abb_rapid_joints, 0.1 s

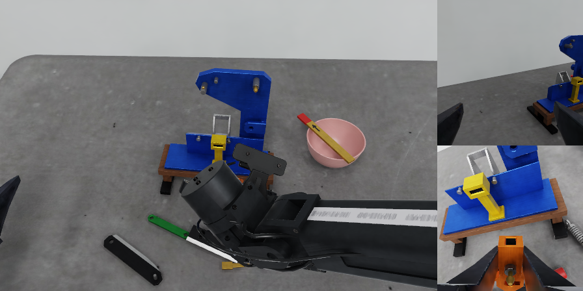R joints 56 94 56 -11 40 60, 321 -35 119, 80 4 -59, -19 -93 -32, 20. L joints 35 57 12 48 65 -3, 285 302 208, 86 -51 1, -51 -86 1, 81. Camera -39 -9 618, 67 0 -74, 0 -100 0
T_ROB_R: MoveAbsJ [55.8,93.8,56.0,-10.7,40.2,59.8], vmax, fine, tool0;
T_ROB_R: g_MoveTo 19.7;
T_ROB_L: MoveAbsJ [34.7,57.2,12.4,48.2,65.3,-2.7], vmax, fine, tool0;
T_ROB_L: g_MoveTo 81.0;

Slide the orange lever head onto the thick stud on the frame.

T_ROB_R: MoveAbsJ [58.5,98.4,56.9,4.7,52.4,26.2], vmax, fine, tool0;
T_ROB_R: g_MoveTo 0.0;
T_ROB_L: MoveAbsJ [34.7,57.2,12.4,48.4,65.4,-2.8], vmax, fine, tool0;
T_ROB_L: g_MoveTo 79.6;
